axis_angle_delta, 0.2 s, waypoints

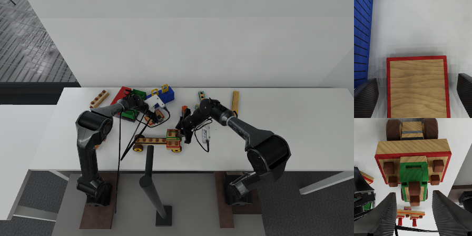R 229 -49 153, 1 51 -86, -100 2 0, 39. L 405 77 24, 26 -39 -88, -81 -58 1, 83. Camera -175 -37 889, 54 0 -84, 0 -100 0

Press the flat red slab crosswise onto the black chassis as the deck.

right position: 0.0 0.0 0.0; gripper: 3.7
left position: 0.2 -0.2 -0.5; rotation: 0.25 -0.20 -0.95 0.8; gripper: 8.3
